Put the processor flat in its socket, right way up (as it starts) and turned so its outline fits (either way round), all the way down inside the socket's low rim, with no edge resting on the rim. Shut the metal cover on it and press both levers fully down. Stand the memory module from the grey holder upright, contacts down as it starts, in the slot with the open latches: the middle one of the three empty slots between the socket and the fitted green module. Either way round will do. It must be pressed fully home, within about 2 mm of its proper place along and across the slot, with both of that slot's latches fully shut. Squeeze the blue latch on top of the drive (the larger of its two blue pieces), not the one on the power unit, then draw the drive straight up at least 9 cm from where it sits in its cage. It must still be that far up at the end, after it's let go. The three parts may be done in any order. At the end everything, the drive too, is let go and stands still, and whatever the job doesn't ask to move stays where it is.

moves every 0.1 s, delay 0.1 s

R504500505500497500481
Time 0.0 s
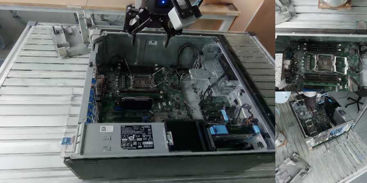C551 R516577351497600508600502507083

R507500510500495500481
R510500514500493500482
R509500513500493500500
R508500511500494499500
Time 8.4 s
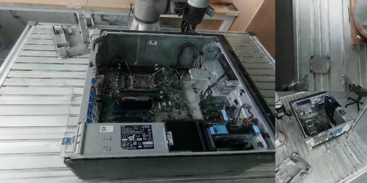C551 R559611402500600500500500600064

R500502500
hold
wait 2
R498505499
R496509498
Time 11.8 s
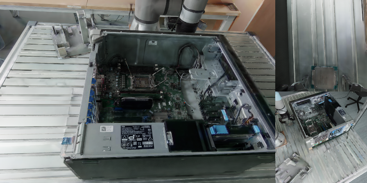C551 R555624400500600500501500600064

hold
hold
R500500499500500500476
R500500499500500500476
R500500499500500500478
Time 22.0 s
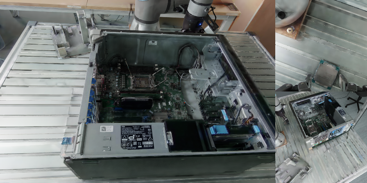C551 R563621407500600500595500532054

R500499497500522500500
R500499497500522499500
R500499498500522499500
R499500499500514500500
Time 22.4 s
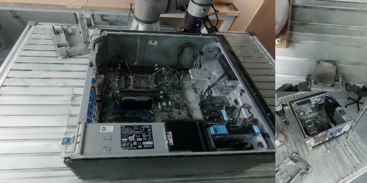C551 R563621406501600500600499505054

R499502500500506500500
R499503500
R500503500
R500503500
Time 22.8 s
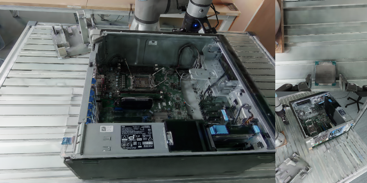C551 R563621407501600500600499500054

R500503500
R500503500
R500502500
R500503500
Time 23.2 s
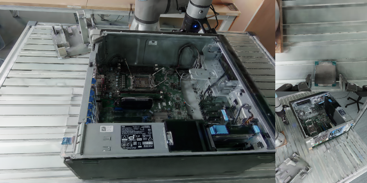C551 R563622407501600500600499500054

R500503500
R500503500
hold
hold
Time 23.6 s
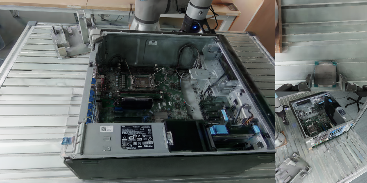C551 R563623406501600500600499500054

hold
hold
R500500500500500500476
R500500500500500500476
R500500500500500500477
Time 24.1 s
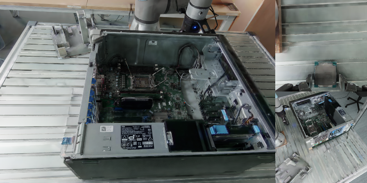C551 R563623406501600500600499500043

R500500500500500500487
R500500500500500500487
R500500500500500500488
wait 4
R500494500
R500488500
R500482499
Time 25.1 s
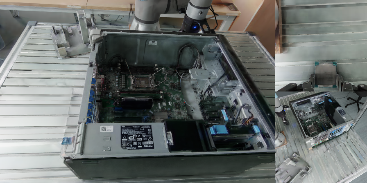C551 R563622407501600501600499500043

R500482498
R500487498
R500487498
R500486498
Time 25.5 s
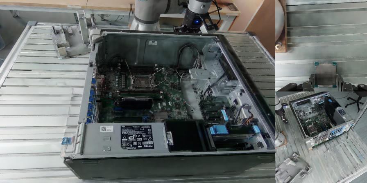C551 R563617407501600501600499500043

R500482498
R500482498
R500482499
R501482498
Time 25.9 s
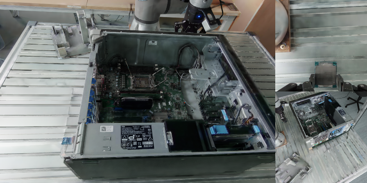C551 R563611406501600501600499500043

R501486499
R500485498
R498485498
R498482496
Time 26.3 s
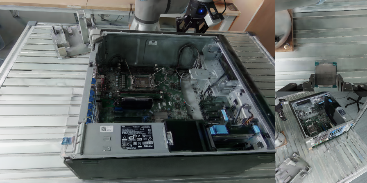C551 R563607406501600501600499500043

R498483496499501500490
R499484497
R497485496500503500490
R496485495500504500490
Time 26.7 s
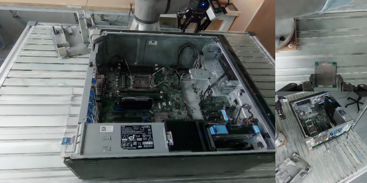C551 R562601405501600500600499499043

R495484493500505500490
R495484494499504500490
R495484493499504500490
R496489496
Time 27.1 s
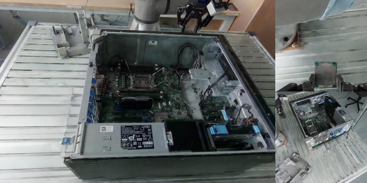C551 R560595403501600500600499493043

R496489495500503500490
R495489494500504500490
R493485491500505500490
R493486492500504500490
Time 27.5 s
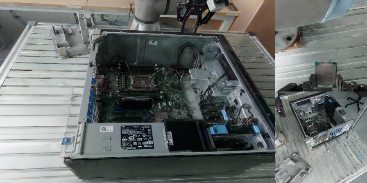C551 R559591401501600500599499488043

R493485492500504500490
R495487494500504500490
R494488493499505500490
R493488492500506500490
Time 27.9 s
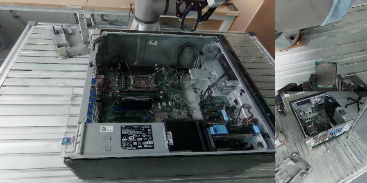C551 R557587399501600500599499483043

R491487490500507500490
R491487490500507500490
R492489491499506500490
R495493494500503500490
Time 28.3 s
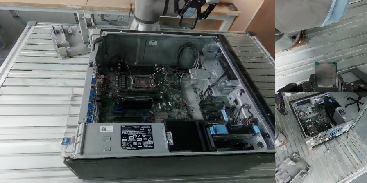C551 R553583396501600500597499475043

R498496497
hold
hold
hold
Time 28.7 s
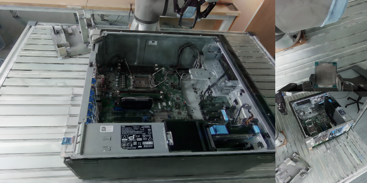C551 R553582395501600500597499474043

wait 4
R497497496500504500490
R494494493500507500490
R491491490500509500490
R491490490500509500490
R494493493500506500490
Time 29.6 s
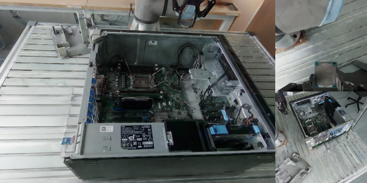C551 R550579392501600500594499465043

R494494493500507500490
R493495492500507500490
R490493488500510500490
R490493488500509500490
